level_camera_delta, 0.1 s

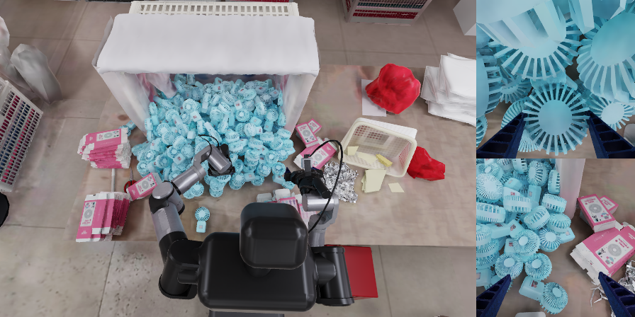R 294 1085 440, -8 60 79, 99 -1 11, 103. L -67 1242 460, 6 99 14, 99 -8 12, 71. Camera 1348, 1 91 41, 100 -1 0

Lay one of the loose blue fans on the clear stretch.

L501497495500500500459
